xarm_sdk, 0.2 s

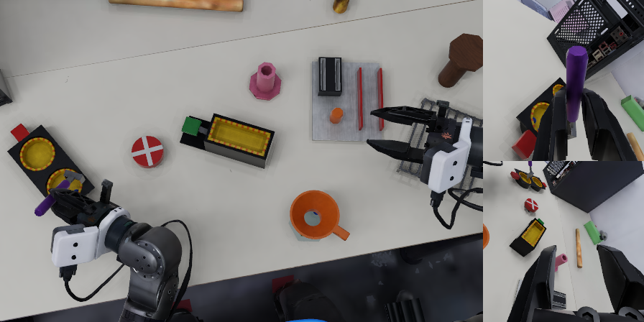R 287 -183 224, 45 86 -24, 68 -15 72, 33. L 306 256 118, 63 75 -20, 65 -37 66, 13. Camera 77 36 958, 26 -5 -96, -20 -98 0
right.set_servo_cartesian([286.5, -182.8, 224.3, 108.4, -40.8, 140.2])
right.set_gripper_position(345)
left.set_servo_cartesian([306.0, 256.3, 118.1, 106.9, -46.1, 127.6])
left.set_gripper_position(133)

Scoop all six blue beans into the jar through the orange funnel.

right.set_gripper_position(353)
left.set_servo_cartesian([307.7, 268.7, 109.9, 113.0, -48.5, 128.3])
left.set_gripper_position(0)
